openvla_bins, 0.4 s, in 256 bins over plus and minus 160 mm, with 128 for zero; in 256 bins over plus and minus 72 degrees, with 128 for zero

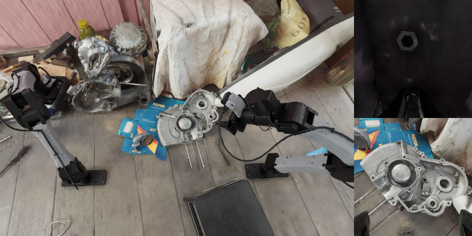R 177 -16 716, -60 -8 80, 46 -85 26, 85. L -698 -97 1055, -13 41 90, 99 6 12, 15. Camera 936, 1 -44 -90

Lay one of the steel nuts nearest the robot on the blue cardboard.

128 128 128 128 128 128 221 130 110 103 131 127 128 0
